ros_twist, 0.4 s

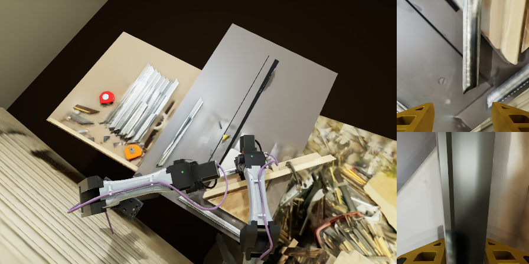R 404 -76 29, 0 -9 -100, -66 -75 7, 22. L 254 74 138, 11 -10 -99, -65 -76 1, 44. Camera 225 40 1017, 21 14 -97, 55 -83 0

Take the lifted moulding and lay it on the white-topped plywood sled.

right_twist: {linear: {x: 0.000, y: -0.004, z: 0.000}, angular: {x: 0.00, y: 0.01, z: 0.00}}
right_gripper: {position: 0.000}
left_twist: {linear: {x: -0.018, y: 0.016, z: 0.009}, angular: {x: -0.02, y: -0.01, z: 0.00}}
left_gripper: {position: 0.045}
